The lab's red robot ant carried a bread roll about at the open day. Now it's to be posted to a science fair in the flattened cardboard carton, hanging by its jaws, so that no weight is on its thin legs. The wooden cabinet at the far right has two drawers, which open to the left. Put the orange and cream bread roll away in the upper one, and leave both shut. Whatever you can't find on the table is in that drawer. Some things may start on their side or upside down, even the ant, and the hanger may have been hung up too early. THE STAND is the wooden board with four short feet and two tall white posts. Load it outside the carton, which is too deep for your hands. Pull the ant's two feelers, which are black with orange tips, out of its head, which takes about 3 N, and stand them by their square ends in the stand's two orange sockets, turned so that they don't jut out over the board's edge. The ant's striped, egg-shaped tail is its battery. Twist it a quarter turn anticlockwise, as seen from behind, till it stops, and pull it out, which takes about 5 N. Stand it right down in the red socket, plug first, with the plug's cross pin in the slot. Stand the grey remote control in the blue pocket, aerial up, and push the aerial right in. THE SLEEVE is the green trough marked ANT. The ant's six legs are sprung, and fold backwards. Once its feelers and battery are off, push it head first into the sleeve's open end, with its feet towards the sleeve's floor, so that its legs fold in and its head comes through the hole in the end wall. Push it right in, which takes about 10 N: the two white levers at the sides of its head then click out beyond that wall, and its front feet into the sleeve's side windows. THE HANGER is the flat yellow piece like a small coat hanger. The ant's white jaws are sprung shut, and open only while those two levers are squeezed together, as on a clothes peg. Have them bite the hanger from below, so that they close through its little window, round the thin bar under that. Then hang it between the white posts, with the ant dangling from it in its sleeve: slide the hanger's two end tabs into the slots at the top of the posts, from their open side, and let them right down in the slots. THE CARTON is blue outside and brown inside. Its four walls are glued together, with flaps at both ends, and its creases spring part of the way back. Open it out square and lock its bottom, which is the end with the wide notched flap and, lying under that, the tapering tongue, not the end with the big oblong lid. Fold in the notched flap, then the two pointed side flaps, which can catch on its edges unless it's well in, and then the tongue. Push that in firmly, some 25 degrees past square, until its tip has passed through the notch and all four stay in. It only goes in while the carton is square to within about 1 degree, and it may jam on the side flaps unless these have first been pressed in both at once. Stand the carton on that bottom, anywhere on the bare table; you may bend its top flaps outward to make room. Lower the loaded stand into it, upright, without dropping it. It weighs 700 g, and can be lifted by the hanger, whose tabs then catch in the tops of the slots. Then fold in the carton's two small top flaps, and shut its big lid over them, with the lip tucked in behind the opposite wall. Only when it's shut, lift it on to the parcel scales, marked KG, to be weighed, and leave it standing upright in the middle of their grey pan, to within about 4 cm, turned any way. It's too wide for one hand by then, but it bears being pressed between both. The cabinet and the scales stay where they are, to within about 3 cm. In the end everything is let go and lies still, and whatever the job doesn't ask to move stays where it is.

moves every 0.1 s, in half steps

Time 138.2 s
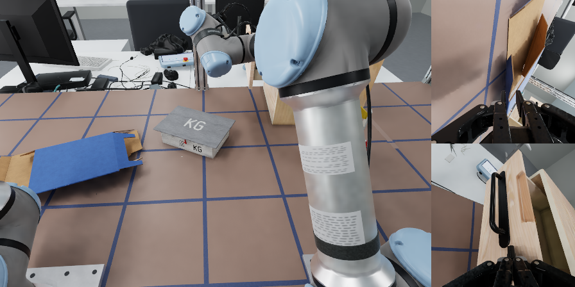C540 R533590483559555559570429497000 L350640356544540580479418553020

R661494491
R653494491
R622494492
R592494494
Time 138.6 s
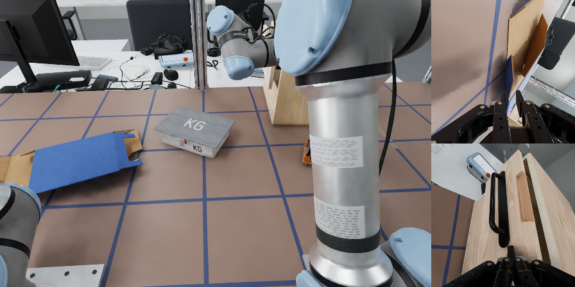C540 R551590482559555559570429497000 L350640356544540581478418553020

R568494495
R551496495
R535496498
R522496498
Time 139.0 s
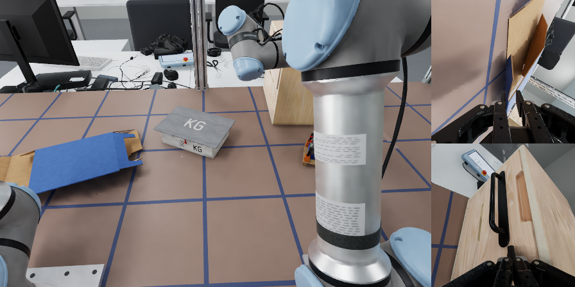C540 R557589482559555559570429497000 L350639356544540580478418553020

R513496499
R507496498
R504496500
R503496499
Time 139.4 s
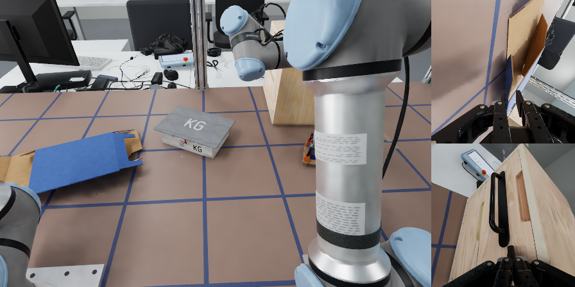C540 R558589482559555559570429497000 L350639356544540580478418553020

R503496499
R503496499
R503496499
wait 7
R455498483 L520514537
R407498468 L541528575498498499500
R381498418 L551538593
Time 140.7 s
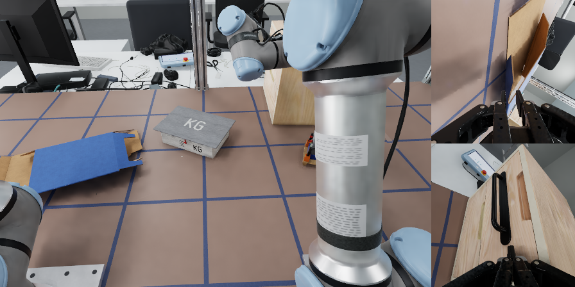C540 R555589480559555559570429497000 L352641360544541580478418553020

R365500375 L555542599
R397500387 L550540591
R430502412 L545538579
R462502447 L540534570
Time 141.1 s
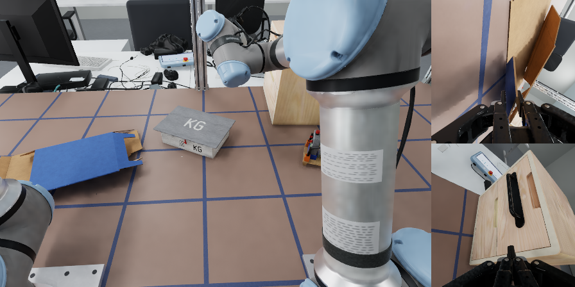C540 R542589468559555559570429497000 L358646371543541580478418553020

R480502473 L538534565
R490502488 L529524549
R497500501 L520516533
R504500508 L512508519
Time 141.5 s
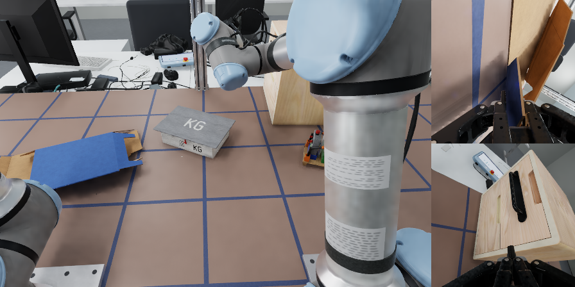C540 R539589464559555559570429497000 L361649377543541580478418553020

R507500511 L505504510
R507500511 L502502505500500500480
R507500511 L501500503500498500480
R504502508 L502500501500500500480
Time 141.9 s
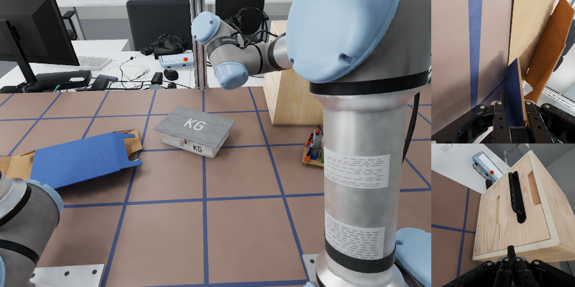C540 R540589465559555559570429497000 L362650378543541580478418553015

R500502504
L500500500500500500489
hold
hold
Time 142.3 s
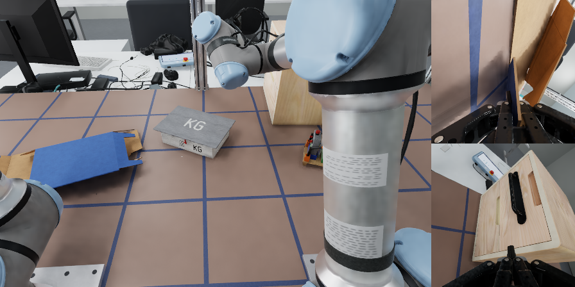C540 R540589465559555559570429497000 L362650378543541581478418553004

hold
hold
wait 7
R453504478495480509500 L497490503483500494496
R402510453489460517500 L495482509464500487496
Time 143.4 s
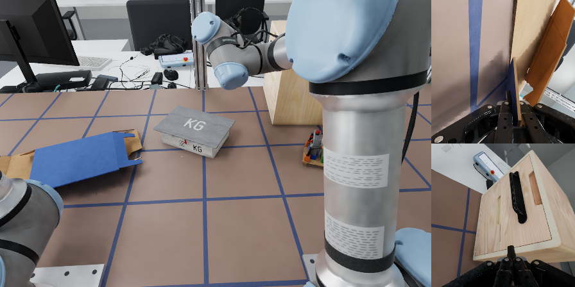C540 R540589465559555559570429497000 L362649378543541580477419554004

R355516431484440526500 L490476511447500481496
R322518417479428533500 L487472512436502476496
R306520407478420537500 L482472513431504474496
R297520403476418536500 L477474511427506473496
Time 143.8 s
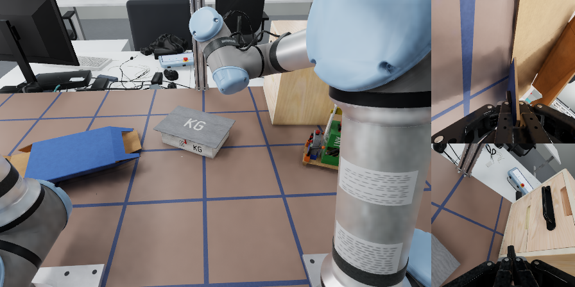C540 R522591457536565566575438520000 L361647379548554570472435570004

R294520400475416538500 L474478507427510473496
R293520398475416538500 L469480503426514475496
R293526398477416538500 L467484503426516475496
R295532396477418538500 L466488500425518477496
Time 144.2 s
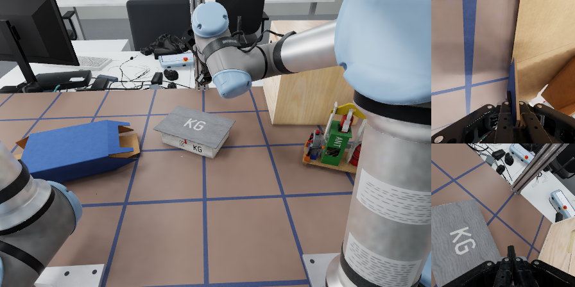C540 R495594444497576565570455556000 L357644380559567546470466589004

R297542397477418538500 L464490499427518477496
R301552398477420538500 L465494498429520480496
R303562399477420538500 L453496476441532487496
R307574401476422536500 L444498456454544492496
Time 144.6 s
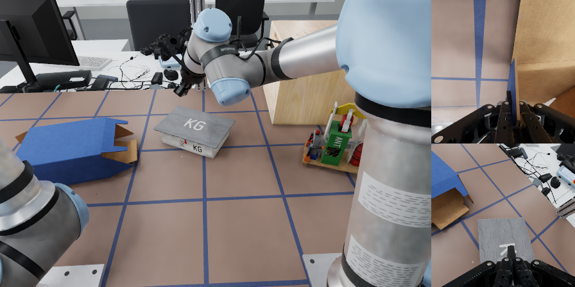C540 R470600432465579551553472580000 L352643379567571520477495597004

R308582401476422536500 L454498457470538493496
R308584401476422536500 L466500466482528496496
R310584404478422537500 L480500478491518497496
R310584404477424538500 L492500488494510498496
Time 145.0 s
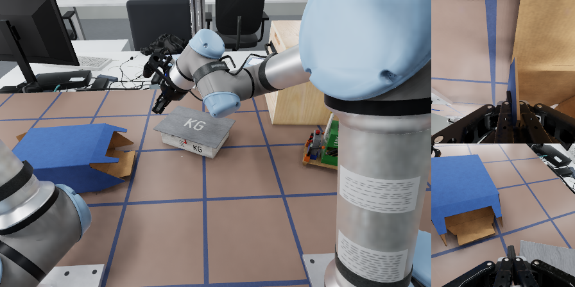C540 R447610420441576527527487595000 L347643375570571504490505599004

R312584403477424538500 L498500495
R312584403477424538500
R357564426483442530500
R404546449489460519500
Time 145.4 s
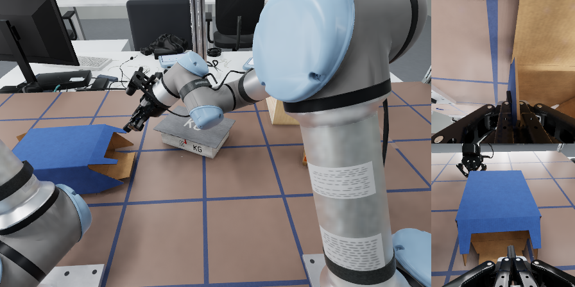C540 R426619409426567501498497600000 L347643374571571501492506599004

R445526471493478512500
R473516486496488505500
R488508493497494503500
R492506497
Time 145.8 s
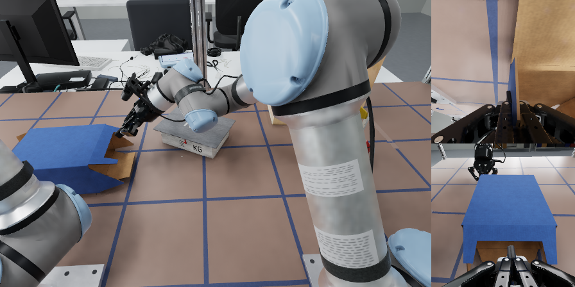C540 R421622406424564494491499600000 L347643374571571501492506599004

R496504499
hold
hold
hold
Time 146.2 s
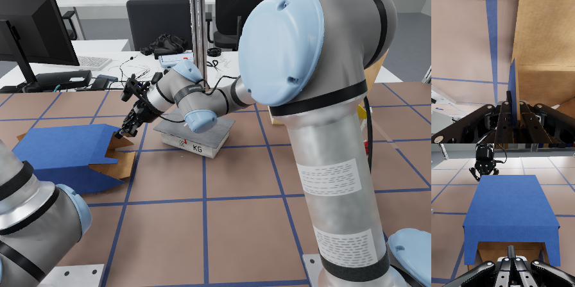C540 R421622406423564493490500600000 L347643374571571502492506599004

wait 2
R470540500501504498500 L499504497504500501496
R437580496 L499508497505500504496
R431588496 L499508497
R437582496 L499506497
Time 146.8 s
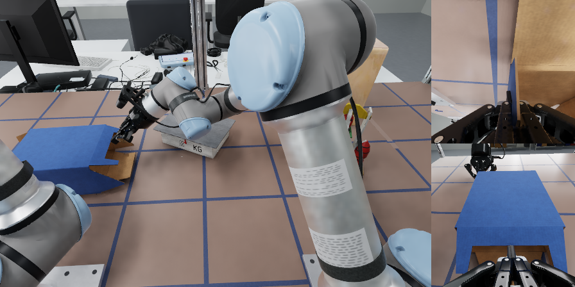C540 R416629406424564494492500600000 L347644374570571503491505600004

R448562496 L500504500
R455546496
R459530495
R459520495
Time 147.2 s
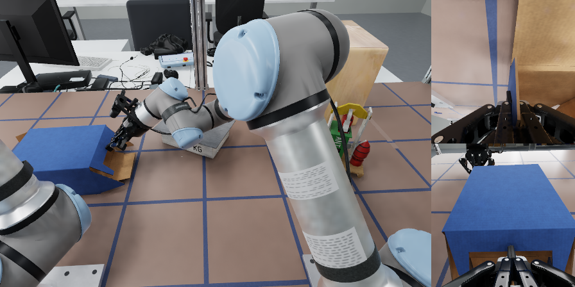C540 R410635405424564494492500600000 L347644374569572503491504600004

R470512495
R480506497
R538506490500500489500
R595508486501500479500
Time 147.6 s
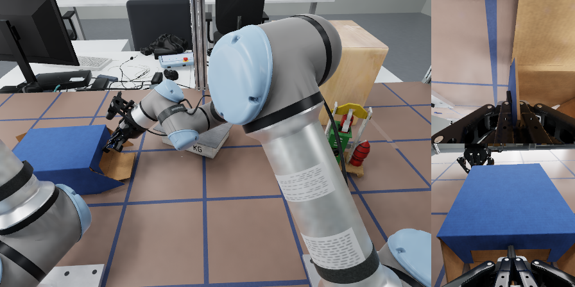C540 R409636405425565494492500600000 L347644374569572503491504600004

R625516450502500471500
R641516418502500465500
R614516372502500471500
R582512336501500479500
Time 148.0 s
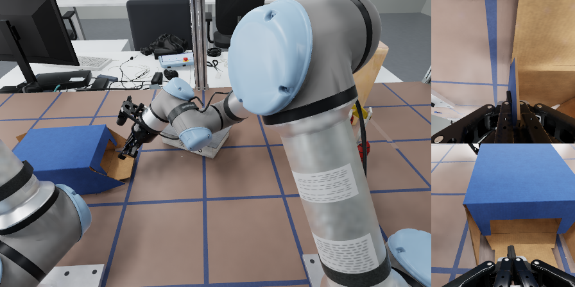C540 R422638399432574495493500600000 L347644374570572503491504600004

R548516326502500488500
R524520326
R496550368
R474576409
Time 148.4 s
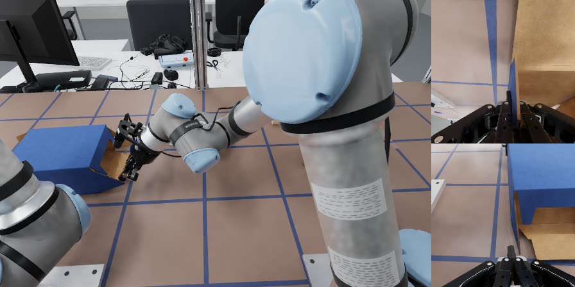C540 R427642377436577496493500600000 L347644374570572503491504600004

R473568447
R477556470
R477534517
R474518559
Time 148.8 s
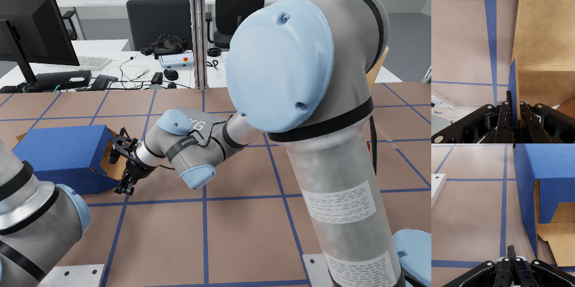C540 R424648372436577496493500600000 L347644374570572503491504600004

R468508580
R467506588
R455504581
R448502572
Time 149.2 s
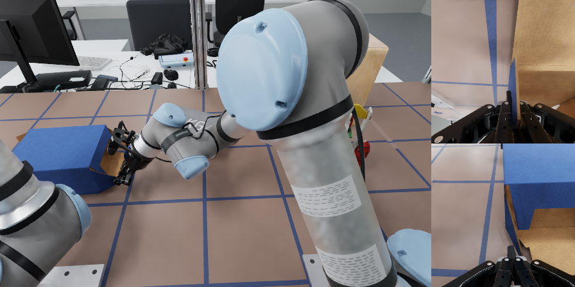C540 R420649382436577496493499600000 L347644374569572503491504600004

R434502557
R425500542
R439500526
R456500516
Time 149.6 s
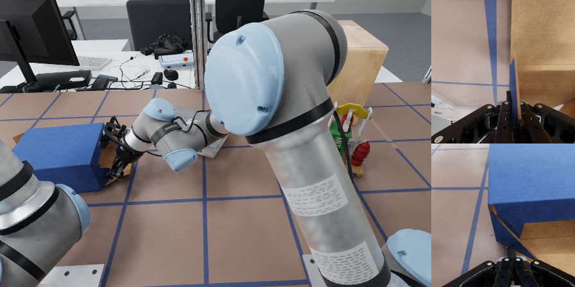C540 R412649388436577496493500600000 L347644374569572503491504600004

R507480550
R553458588
R592438626
R616420654
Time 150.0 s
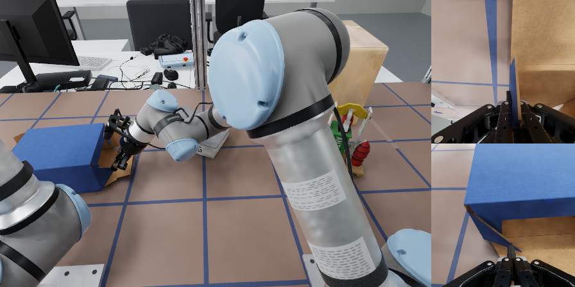C540 R416646397437577495493500600000 L347644374570572503491504600004

R595432625
R568450587
R539468551
R519482524
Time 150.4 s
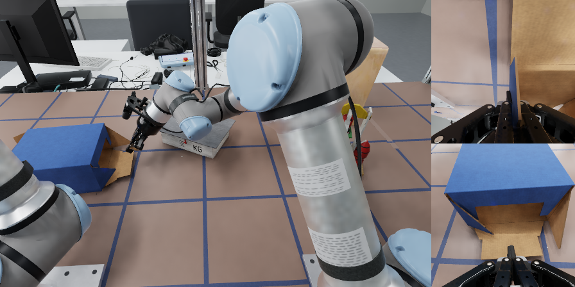C540 R425640409437577495493500600000 L347644374570572503491504600004

R508488512
R504492506
R501494503
R499496502
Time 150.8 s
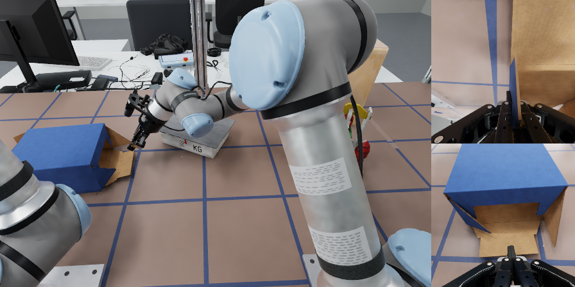C540 R426639410436577496493500600000 L347644374570572503492504600004

hold
hold
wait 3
R489504547497498501500 L501500498
R481506597497494501500 L501502498
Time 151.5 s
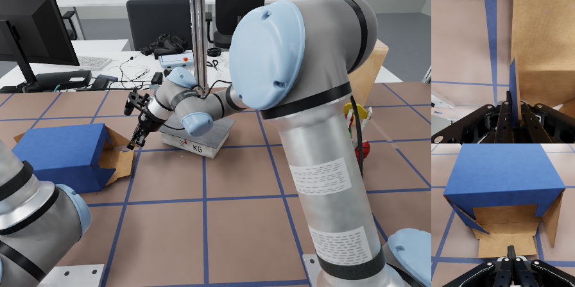C540 R426638412436577496492499600000 L347644374570572503491504600004

R472510643497492501500
R470512674497492501500
R465520675497492501500
R463530668497494501500
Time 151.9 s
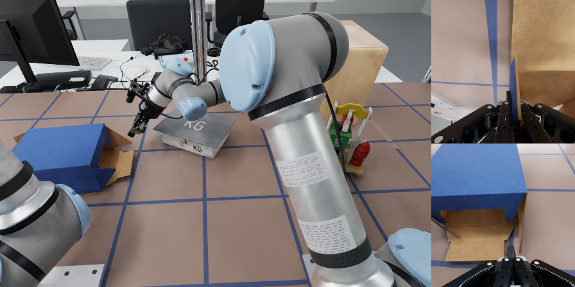C540 R422639428436576493489500599000 L347644374569572503491504600004

R457560621
R450588577
R461578541
R472562517
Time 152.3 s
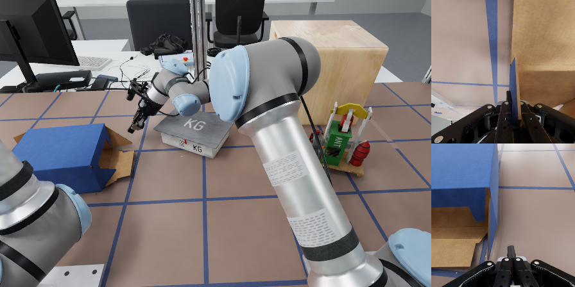C540 R416647442436576492488501599000 L347644374570572503491504600004

R481538472
R488522434
R487514414
R486506405
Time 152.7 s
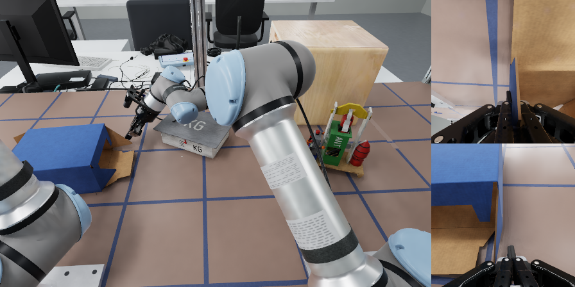C540 R414650437436576491488501599000 L347644374570572503491504600004

R475500412
R464500418
R449500430
R438500443
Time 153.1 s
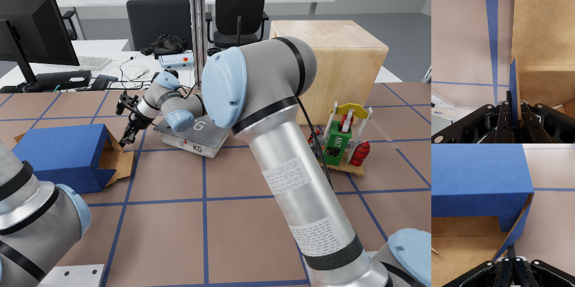C540 R410650427436576491488501599000 L347644374570572503492504600004

R449500460
R462502475
R521500467498498506500
R574494455498500512500
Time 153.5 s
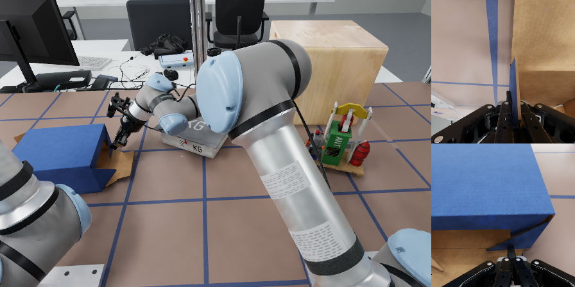C540 R406650423435576491488501599000 L347644374570572503491504600004

R596496444496500516540
R603492442497500518540
R574500440498500516540
R545510442499500515540
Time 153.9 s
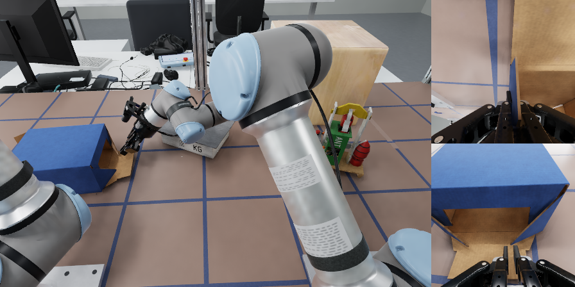C540 R416649417431571490487501599012 L347644374570572503491504600004

R520516446500500513540
R505520446498500512540
R499516461499500508540
R498512471498500506540
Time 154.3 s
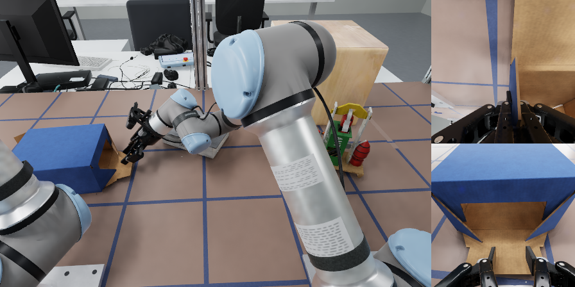C540 R418650410427567490487501599055 L347644374570572503491504600004

R498512482499500502540
R500510489499500502526
R478510490499500502512
R457510490499500502509
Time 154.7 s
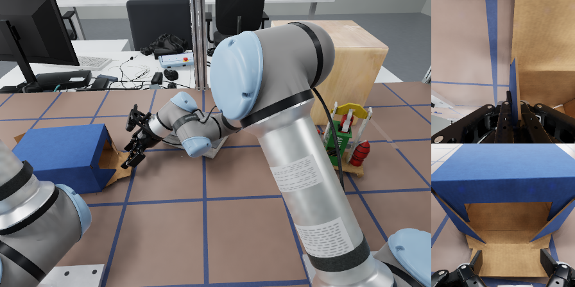C540 R417651409426566490487501599087 L347644374570572503491504600004

R434510488
R421506490499500504500
R412506489
R408506489
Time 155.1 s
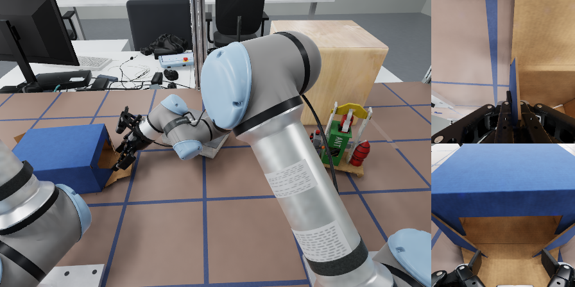C540 R408652407425565490487501599088 L347644374570572503491504600004

R406506489499500504500
R406508489
R429506491
R452506493
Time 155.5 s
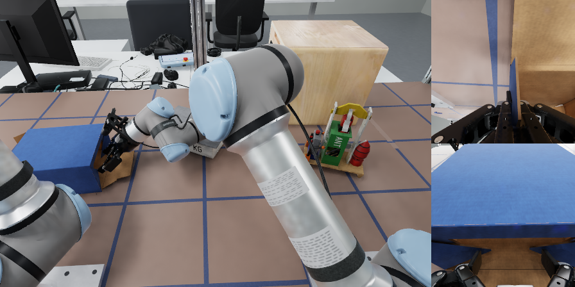C540 R398652406424564490487501599088 L347644374569572503491504600004

R508496501501500498500
R559486507501500492500
R600478513502500488500
R630470518501500485500
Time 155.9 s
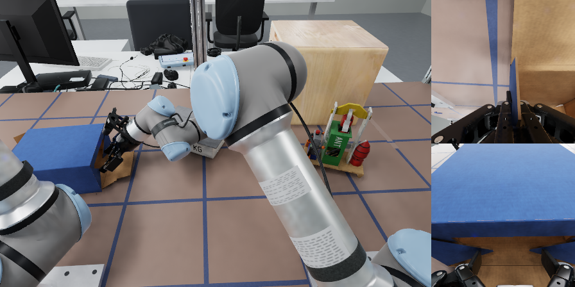C540 R402652406426566490487501599088 L347644374569572503491504600004

R642466521502500484500
R648466521502500484500
R616474515502500488500
R579482510501500492500
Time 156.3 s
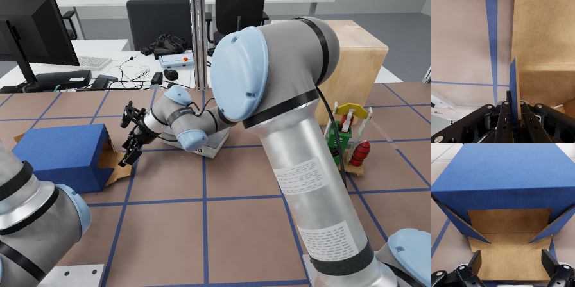C540 R417648408429570490487501599088 L347644374570572503491504600004

R547490505
R525494503
R512496502
R508498503
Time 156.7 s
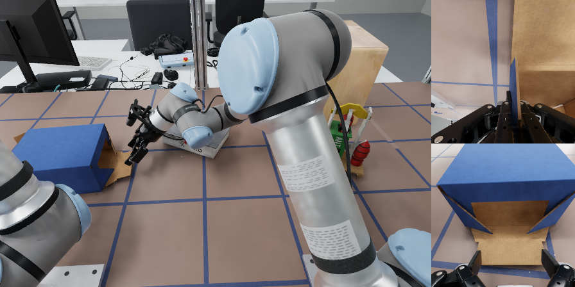C540 R422647409431571490487501599088 L347644374570572503491504600004

R504498501
hold
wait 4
R538498506503500492500 L498500499501500496496
R578496510504502484500 L496498499502500494496
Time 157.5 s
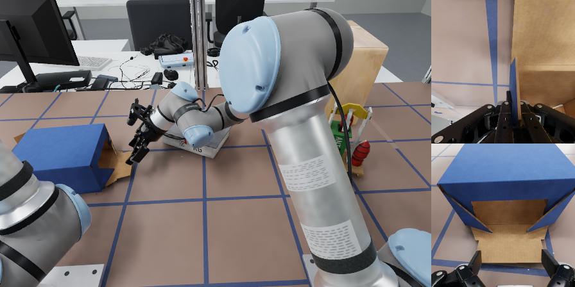C540 R424647409431572490487501599088 L347644374570571503492504600004

R574518508504502482500 L496498500502500490496
R559540507504502482500 L492498499502498490496
R533560502503500486500 L491498501502498490496
R515574501502500488500 L491498501502498490496
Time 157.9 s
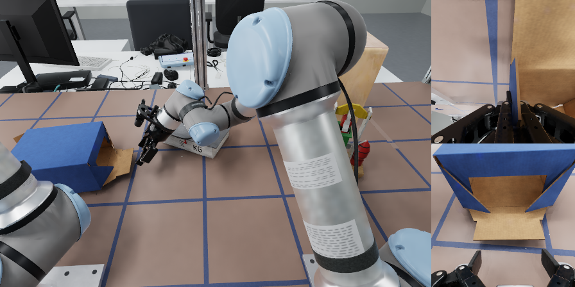C540 R431650410437577492488500599088 L347644374573568504491504600004

R504564500501500492500 L494498500501500492496
R501550498 L494500500
R478528496 L496500500
R458514493
